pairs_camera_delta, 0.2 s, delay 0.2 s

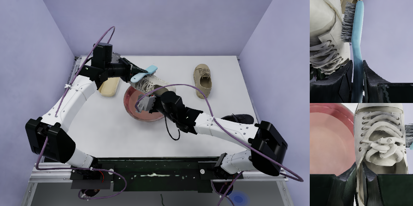R -5 -33 776, -62 -44 65, 30 -90 -33, 7. L -49 -131 717, 75 -16 64, 28 -80 -53, 16. Camera 849, 0 -50 -86

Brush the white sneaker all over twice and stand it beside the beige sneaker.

R: position x=-1 y=+2 z=-1 rotation rx=-3.4 ry=-2.4 rz=+3.7 grip=-7 | L: position x=-25 y=-17 z=+16 rotation rx=-9.3 ry=-0.7 rz=-10.5 grip=-16
